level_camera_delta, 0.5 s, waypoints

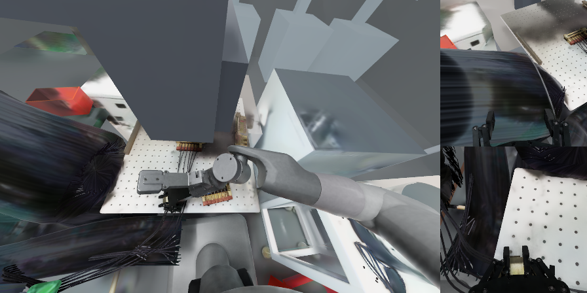R -131 432 56, -74 65 -18, -24 -1 97, 18. L -498 223 30, 32 58 75, 92 1 -40, 70. Camera 453, 9 85 52, 99 -11 0

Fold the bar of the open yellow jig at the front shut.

R506472501495500516499
